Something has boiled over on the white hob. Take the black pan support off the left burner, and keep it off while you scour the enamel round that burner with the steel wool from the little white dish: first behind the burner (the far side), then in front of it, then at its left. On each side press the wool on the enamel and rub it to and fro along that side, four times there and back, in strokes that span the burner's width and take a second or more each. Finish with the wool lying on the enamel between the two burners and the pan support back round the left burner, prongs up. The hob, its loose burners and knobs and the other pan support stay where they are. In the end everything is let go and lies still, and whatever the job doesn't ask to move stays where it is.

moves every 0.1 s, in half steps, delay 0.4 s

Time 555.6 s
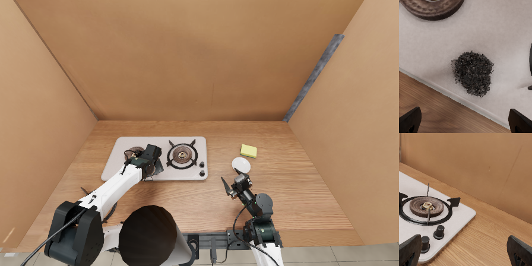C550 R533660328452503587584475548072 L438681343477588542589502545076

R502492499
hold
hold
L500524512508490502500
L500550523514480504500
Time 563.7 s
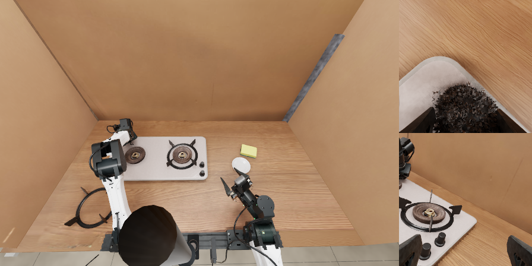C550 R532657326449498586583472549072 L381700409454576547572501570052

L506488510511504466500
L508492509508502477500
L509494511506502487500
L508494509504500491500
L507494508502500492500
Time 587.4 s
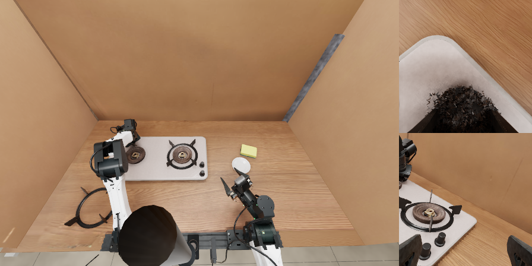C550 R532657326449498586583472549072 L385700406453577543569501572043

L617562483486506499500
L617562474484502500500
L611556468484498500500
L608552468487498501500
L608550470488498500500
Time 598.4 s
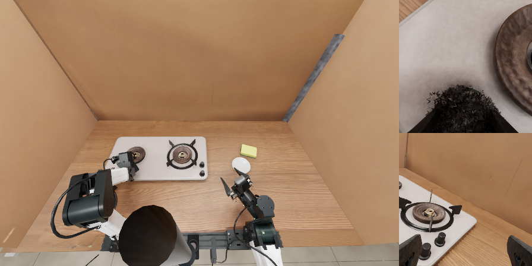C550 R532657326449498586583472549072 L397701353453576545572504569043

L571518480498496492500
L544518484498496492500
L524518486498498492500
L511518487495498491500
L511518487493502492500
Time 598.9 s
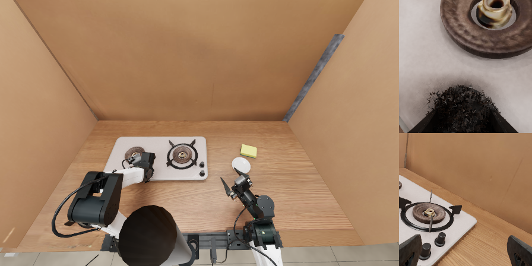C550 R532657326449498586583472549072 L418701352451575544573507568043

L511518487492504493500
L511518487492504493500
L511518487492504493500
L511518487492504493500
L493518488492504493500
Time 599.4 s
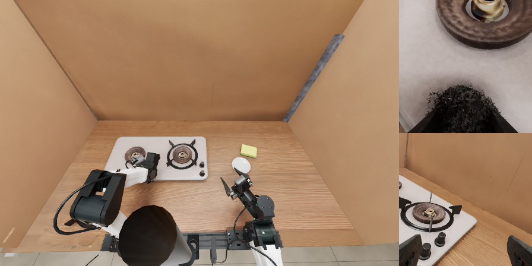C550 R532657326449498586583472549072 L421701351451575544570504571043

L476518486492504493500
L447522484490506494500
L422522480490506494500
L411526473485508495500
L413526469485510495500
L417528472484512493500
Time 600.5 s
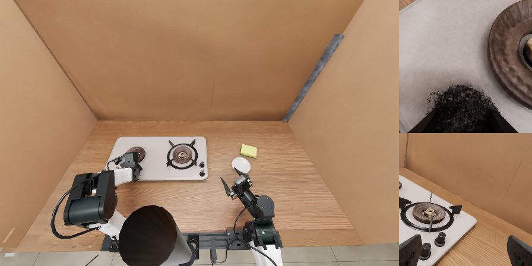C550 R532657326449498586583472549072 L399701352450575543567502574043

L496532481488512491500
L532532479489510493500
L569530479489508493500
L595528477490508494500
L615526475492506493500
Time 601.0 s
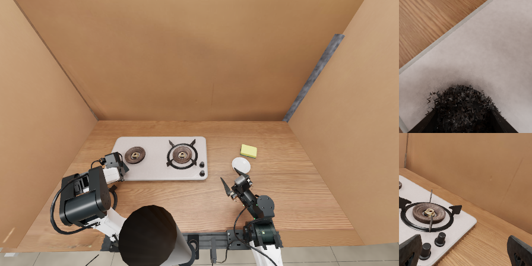C550 R532657326449498586583472549072 L383701352451576543569502573043

L614524469492502493500
L608524468492498493500
L604522468494496494500
L599520471496496493500
L597518472496496493500
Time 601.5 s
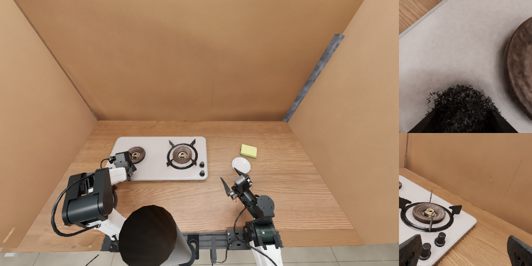C550 R532657326449498586583472549072 L396701354452576545572505569043

L583518475496496493500
L572518481498496492500
L526518485497496490500
L488518486497498490500
L449520483493500492500
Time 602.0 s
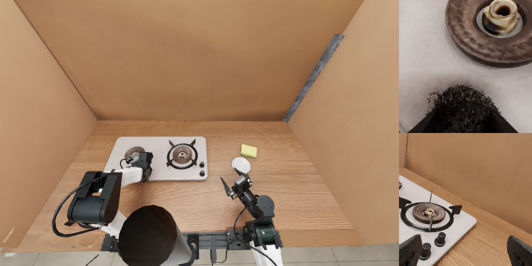C550 R532657326449498586583472549072 L416701352451575544572507569043

L424522479491502492500
L408524472487506494500
L409526470487510494500
L414528471486512492500
L417530472484514493500
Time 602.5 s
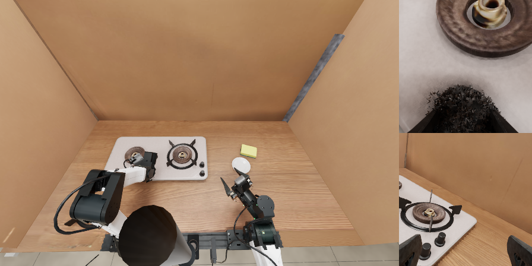C550 R532657326449498586583472549072 L419701353451575545571503571043

L421530474486514492500
L422532476486514492500
L437534479486514492500
L450534481486514492500
L495532480486512492500
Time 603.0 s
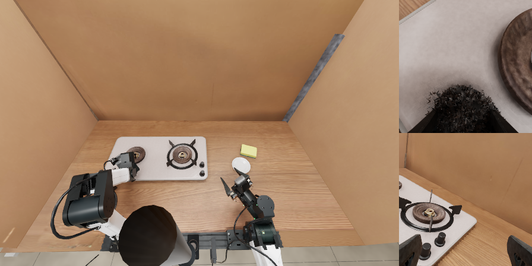C550 R532657326449498586583472549072 L395701352451575543567502574043

L532532479489510493500
L569530479489508493500
L594530476490508494500
L614526474492506493500
L614526469491502492500
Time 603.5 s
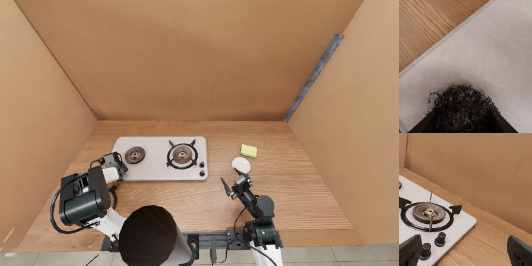C550 R532657326449498586583472549072 L383701352452576543569503572043

L609524469493498492500
L605522470494496494500
L602520469494496494500
L597518472496496493500
L584518477498496492500
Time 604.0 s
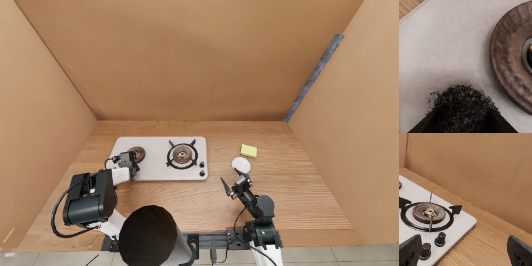C550 R532657326449498586583472549072 L400701354452576545573505569043

L572518481498496492500
L525518483497496490500
L486518487495498491500
L447520484493500492500
L422522480491502492500
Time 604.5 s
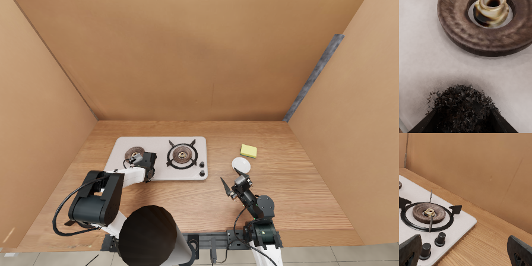C550 R532657326449499586583472549072 L419701352451575544572507569043

L409526474487506494500
L410526469487510494500
L413528469486512492500
L418530469484514493500
L421530471486514492500
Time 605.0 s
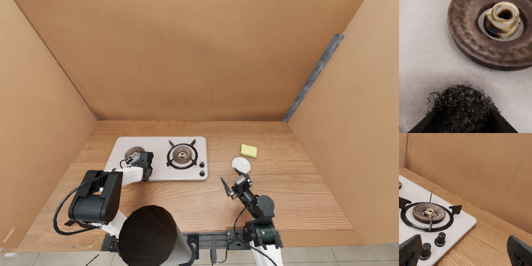C550 R532657326449498586583472549072 L415701353451575544569503572043

L423532475486514492500
L435532480486514492500
L450534481486514492500
L495532480488512491500
L532532479489510493500
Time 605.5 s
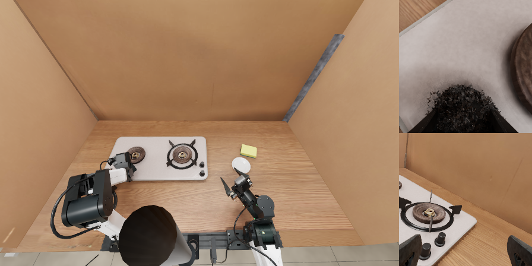C550 R532657326449499586583472549072 L391701352451576543568502574043

L569530479489508493500
L594530476490508494500
L613526476492506493500
L614524469492502493500
L609524469493498492500
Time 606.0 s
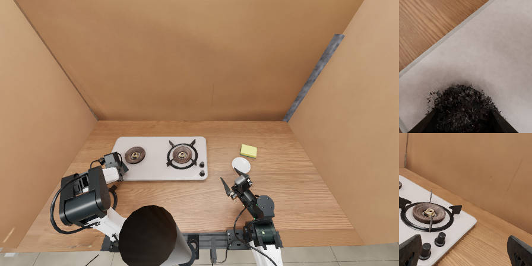C550 R532657326449499586583472549072 L384701352451576543569503572043

L605522470494496494500
L600520470494496494500
L597518472496496493500
L584518477497496490500
L572518481497496490500
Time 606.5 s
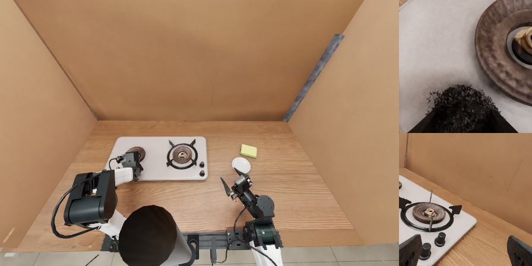C550 R532657326449499586583472549072 L402701354452576545573505568043

L545518486497496490500
L525518488498498492500
L512518489495500491500
L511518487493502492500
L512518489493504492500
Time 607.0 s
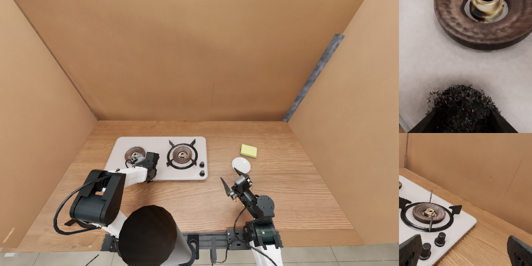C550 R532657326449499586583472549072 L420701352451575544572507569043

L512518489493504492500
L512518489492504493500
L511518487492504493500
L493518488492504493500
L474518487493506492500
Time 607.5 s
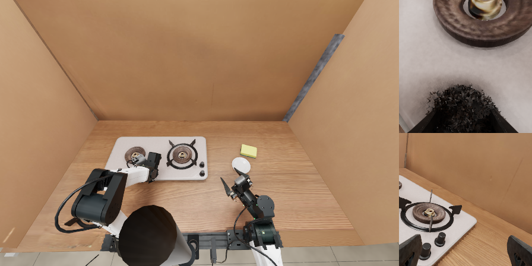C550 R532657326449499586583472549072 L422701352450575544570505571043

L446522483492506493500
L423524478489506493500
L411524470485508495500
L411526470484510493500
L414528471484512493500
L417528472486514492500
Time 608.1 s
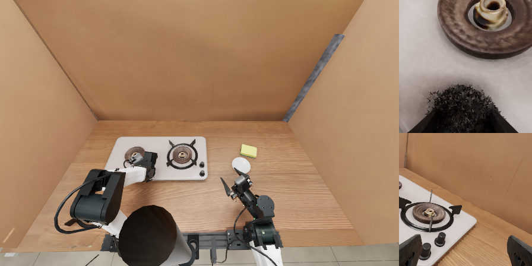C550 R532657326449499586583472549072 L417701353451575545569503572043

L421532474486514492500
L423532478486514492500
L437532479486514492500
L450532481488514491500
L471518489494512497500
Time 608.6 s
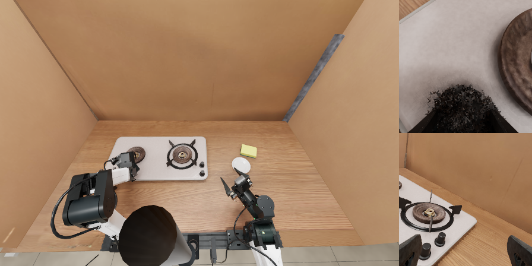C550 R532657326449499586583472549072 L395701352451576543567502574043

L481504499500510500500
L474480515503506501500
L457456529505504501500
L450464538505504501500
L450476541509504504500
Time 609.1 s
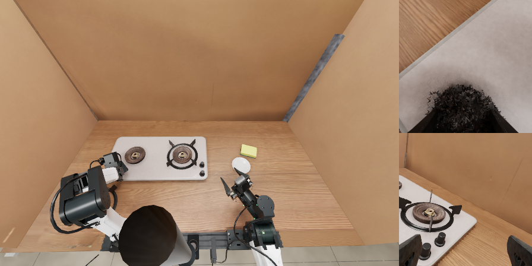C550 R532657326449499586583472549072 L382701352452576544569502572043

L468498525505504501500
L481504515505504501500
L487498510505504501500
L491502505
L495508496499504498500
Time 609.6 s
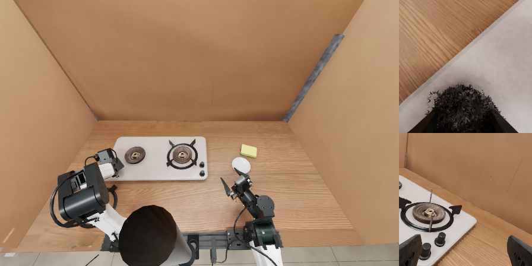C550 R532657326449499586583472549072 L377699356452576544570502572043

L500516488495504496500
L505528481491504492500
L510538473487504489500
L509538492487504489500
L508536514488504491500
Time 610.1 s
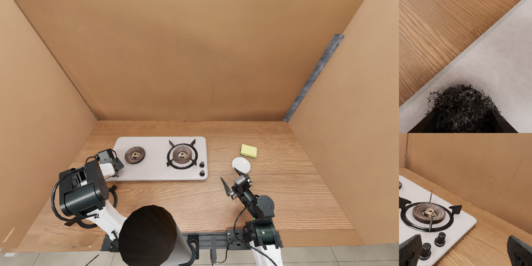C550 R532657326449499586583472549072 L375701358452575545570502571043

L508538542489504493500
L511538559489504493500
L518540575491504492500
L521542580490504490500
L520544583490502490500
L519546581490502490500
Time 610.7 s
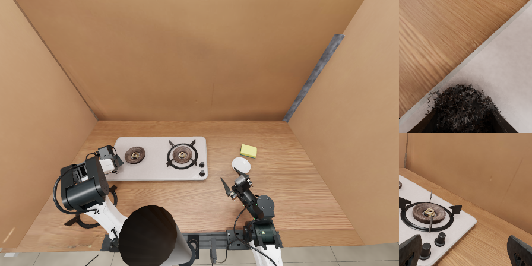C550 R532657326449499586583472549072 L373701362452576544570503571043

L521546580492504491500
L520548579492504491500
L519550565490504490500
L520550551490502490500
L520550502491502489500
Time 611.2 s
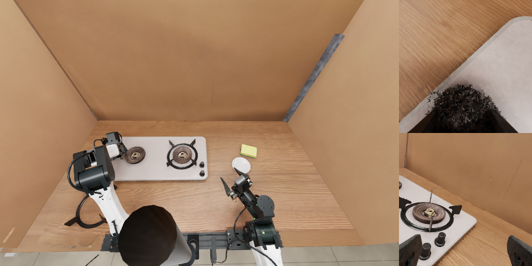C550 R532657326449499586583472549072 L372701385451576543570505571043

L520548463492504491500
L520550419490504490500
L520548387486504487500
L519544369484504488500
L513542366486504487500
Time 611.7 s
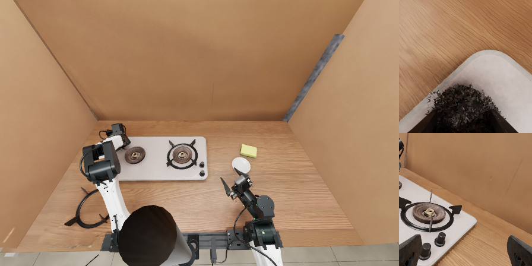C550 R532657326449499586583472549072 L372701399451576543570505571043

L508542362484504488500
L507540360484504488500
L509540363485506490500
L510538365487506489500
L513538382487506489500
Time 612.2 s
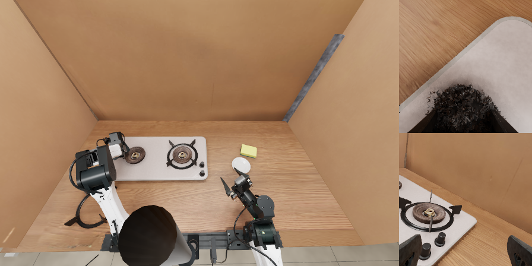C550 R532657326449499586583472549072 L375701383452575545570502571043

L514536395487506489500
L515538445488506491500
L514538485486506492500
L515538526486506492500
L509538555489504493500
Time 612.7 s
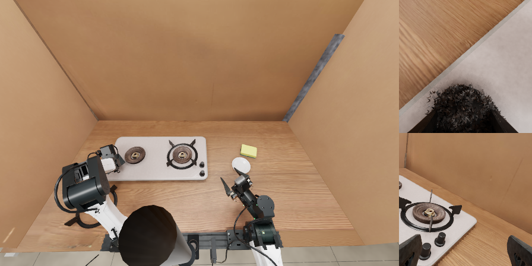C550 R532657326449499586583472549072 L375701363452576544570502572043

L515540574489504493500
L518540580491504492500
L519542581491504492500
L519544581491504492500
L519546581490504490500
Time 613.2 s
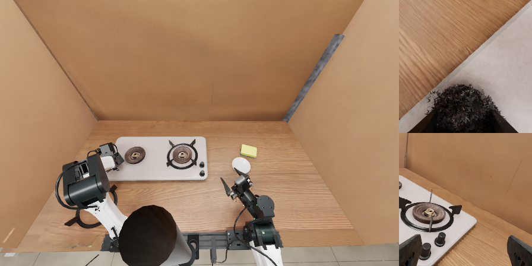C550 R532657326449499586583472549072 L373701368452576543570504571043

L520548579491502489500
L519550565492502491500
L518550552492502491500
L519550521490504490500
L519550501490504490500
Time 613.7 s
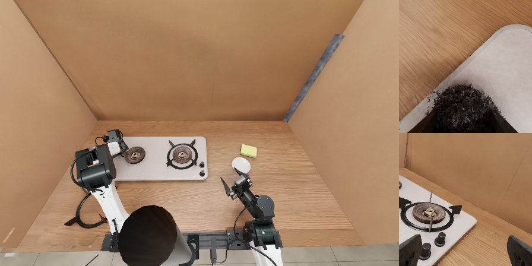C550 R532657326449499586583472549072 L372701389452576543570505571043

L519550489490504490500
L518550487490504490500
L520550486490504490500
L520550486490504490500
L519550485490504490500
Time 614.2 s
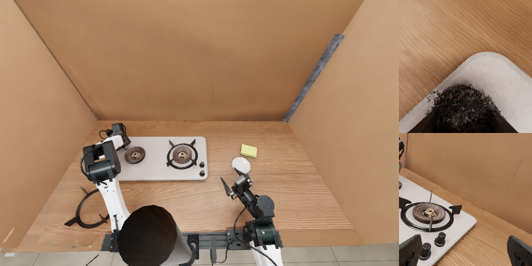C550 R532657326449499586583472549072 L372702400451576543570504571043

L519550485488506491500
L519550466488506491500
L517548446490506490500
L520548410487506489500
L518546383484504488500
L517544370484506488500
L509542363485506490500
L506542358485504490500
L507540360485504490500
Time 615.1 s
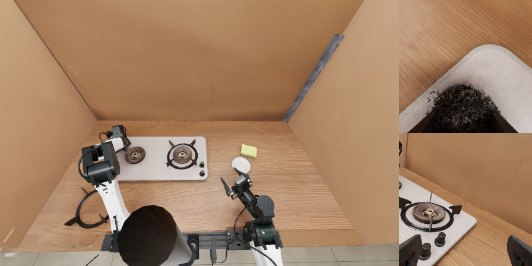C550 R532657326449499586583472549072 L374701395451575545570503571043

L508538362485504490500
L510538365487506489500
L512536380487506489500
L514536395487506489500
L515538445487506489500
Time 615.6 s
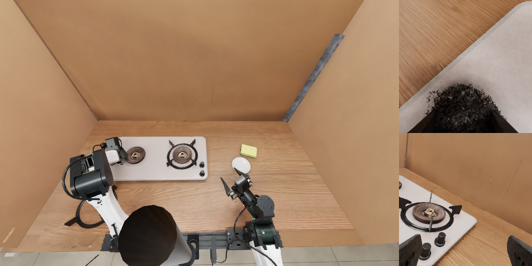C550 R532657326449499586583472549072 L375701376452575545570502572043

L514538485486506492500
L513538527486506492500
L509538555489504493500
L515538574489504493500
L518540580491504492500
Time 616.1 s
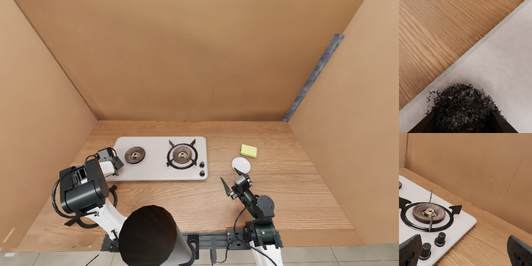C550 R532657326449499586583472549072 L374701360452576544570502572043

L519542581491504492500
L517544582491504492500
L519546581491502492500
L518548580491502492500
L518550563491502492500
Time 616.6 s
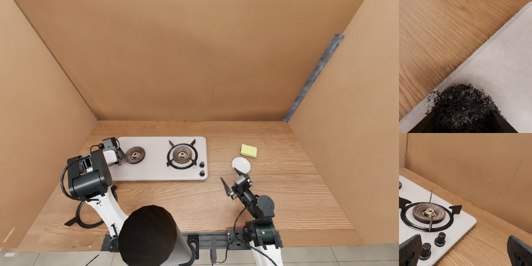C550 R532657326449499586583472549072 L373701374452576543570504571043

L516550548491504492500
L516548500490504490500
L519548461490504490500
L520546419490504490500
L520546387487504489500
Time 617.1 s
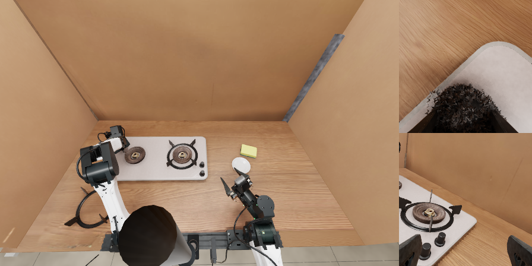C550 R532657326449499586583472549072 L372701396451576543570504571043

L517542370484504488500
L512542364484504488500
L506540363487504489500
L507540360487504489500
L509538363485504490500
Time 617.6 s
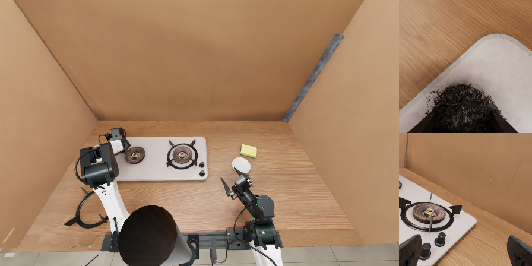C550 R532657326449499586583472549072 L374701393451575545570503571043

L511536367485506490500
L513536382485506490500
L512536396487506489500
L513536446488506491500
L514536485488506491500
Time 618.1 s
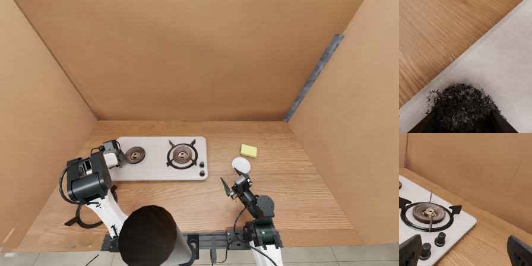C550 R532657326449499586583472549072 L375701369452575545570502572043

L513538527488506491500
L510536557489504493500
L516538576489504493500
L519540581491504492500
L517542582491502492500
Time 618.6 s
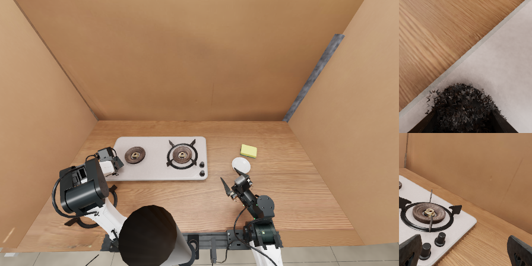C550 R532657326449499586583472549072 L374701361452576544570502572043

L516544581491502492500
L518544580491502492500
L519546577492504491500
L518548563492504491500
L517550550491504492500
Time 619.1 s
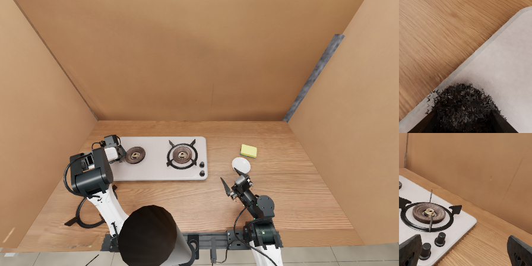C550 R532657326449499586583472549072 L372701378452576543570504571043

L518548503491502492500
L518546464491502492500
L520548419488504491500
L520544387487504489500
L516542368484504488500
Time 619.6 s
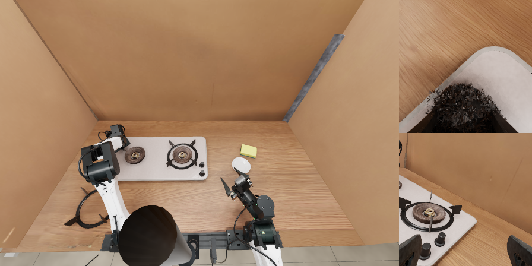C550 R532657326449499586583472549072 L372702398452576543570504571043

L514542365484504488500
L506540363485504490500
L508538362487504489500
L509536363487504489500
L511536367487506489500
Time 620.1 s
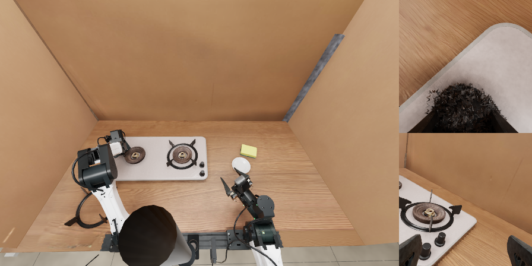C550 R532657326449499586583472549072 L375701386452575545570503571043

L511536383487506489500
L513534398488506491500
L514536428488506491500
L516534447488506491500
L514534460488506491500
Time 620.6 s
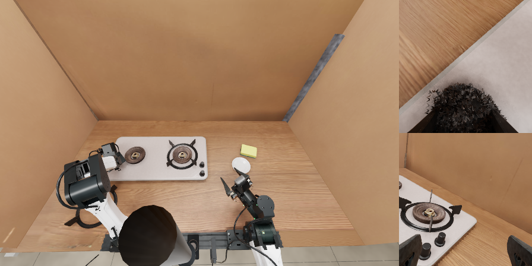C550 R532657326449499586583472549072 L375701365452576544570502572043

L515534461488504491500
L515534461488504491500
L513532462489504493500
L513532462489504493500
L513534462488504491500
